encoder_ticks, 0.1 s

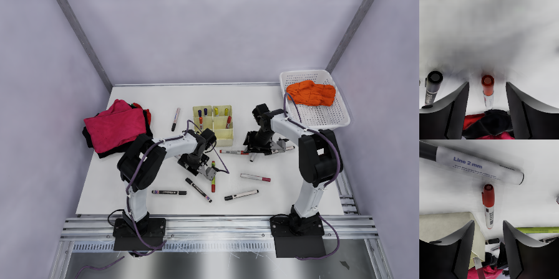R joints 18 107 73 -53 -8 114, 328 -135 59, 1 17 -99, -100 10 0, 36. L joints -41 112 69 -49 -10 83, 287 137 17, 9 15 -99, -83 55 1, 48. Camera -160 16 970, 51 1 -86, 0 -100 -2
2251,3262,2878,1443,1952,3344,36,1579,3318,2830,1489,1934,2990,48

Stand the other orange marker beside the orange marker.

2254,3288,2864,1481,1955,3331,36,1579,3318,2830,1489,1934,2990,3
